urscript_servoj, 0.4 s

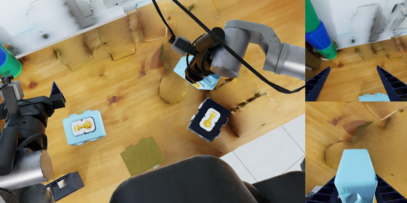R joints -57 -69 63 -106 -72 60 -77, 391 -222 104, 22 20 -95, 64 -77 -1, 58. L joints -8 9 8 -138 13 83 91, 440 233 232, 81 -9 -58, -11 -99 -1, 103. Camera 167 -16 1016, 17 -6 -98, -31 -95 0
servoj([-0.9960, -1.2062, 1.1070, -1.8471, -1.2481, 1.0412, -1.3477]) # right
rq_move(111) # right
servoj([-0.1403, 0.1616, 0.1398, -2.4071, 0.2348, 1.4558, 1.5944]) # left
rq_move(0) # left

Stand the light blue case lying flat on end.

servoj([-1.2371, -0.8034, 1.2273, -1.1165, -1.3949, 1.4514, -1.5802]) # right
rq_move(165) # right
